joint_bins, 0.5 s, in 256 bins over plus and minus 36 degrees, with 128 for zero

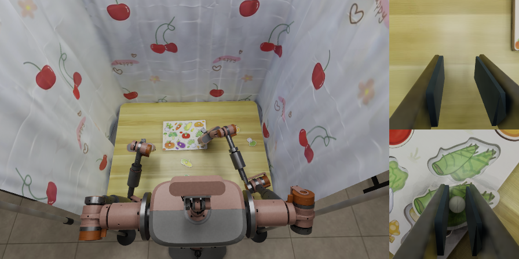R joints 129 -101 -106 -69 11 81 -17, 555 -52 37, 38 29 -88, 62 -79 1, 13. L joints -96 -100 116 -123 16 114 -17, 448 308 90, 34 0 -94, 0 -100 0, 25. Camera -122 6 1382, 48 0 -88, -2 -100 -1

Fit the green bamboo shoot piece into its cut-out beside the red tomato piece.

156 129 122 169 153 115 104 32 128 128 128 128 128 128 128 85
